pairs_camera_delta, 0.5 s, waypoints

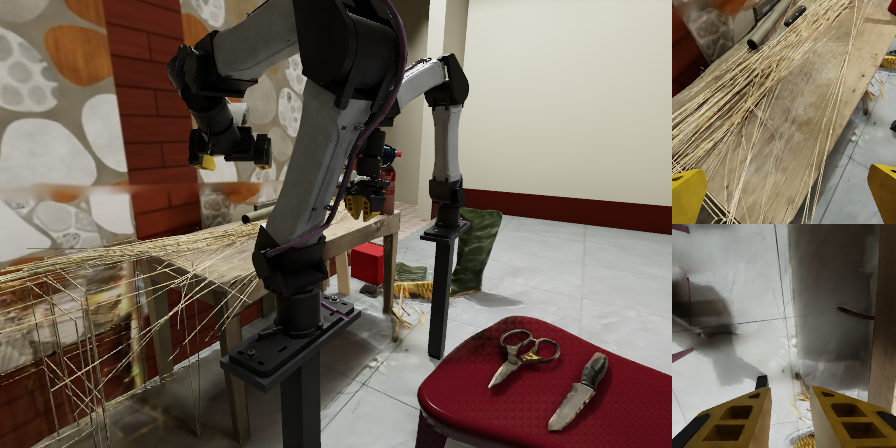R 59 -19 811, -13 97 19, -77 -22 60, 22. L -200 -119 710, 0 38 93, 100 -1 0, 94. Camera 288, 0 -97 -25

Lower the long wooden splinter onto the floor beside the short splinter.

R: position x=-139 y=-38 z=+140 rotation rx=-1.4 ry=-9.7 rz=+1.3 grip=-6 | L: position x=+0 y=+0 z=+0 rotation rx=+0.0 ry=+0.0 rz=-0.1 grip=+1
